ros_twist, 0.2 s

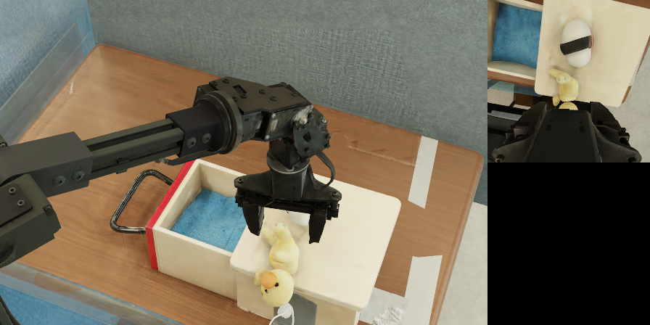R 242 -131 168, -6 -2 -100, 27 -96 0, 48. Camera -190 -299 800, 58 29 -76, 44 -90 0

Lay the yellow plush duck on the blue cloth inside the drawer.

twist: {linear: {x: -0.028, y: -0.004, z: -0.011}, angular: {x: 0.04, y: -0.07, z: -0.03}}
gripper: {position: 0.048}
